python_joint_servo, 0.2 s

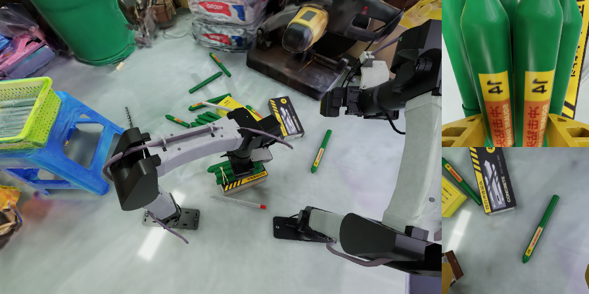R joints -12 76 98 -84 -6 -11, 273 -268 310, 49 2 -87, 1 -100 -1, 94. L joints -55 94 75 -72 -2 13, 169 1 118, 3 4 -100, -93 -37 -4, 41. Camera -69 10 712, 46 9 -89, 9 -99 -5
right.servo_j([-0.213, 1.323, 1.709, -1.459, -0.111, -0.189])
right.gripper.move(0.094)
left.servo_j([-0.964, 1.633, 1.304, -1.258, -0.038, 0.229])
left.gripper.move(0.041)

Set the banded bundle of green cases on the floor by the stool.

left.servo_j([-0.970, 1.633, 1.319, -1.272, -0.036, 0.222])
left.gripper.move(0.030)
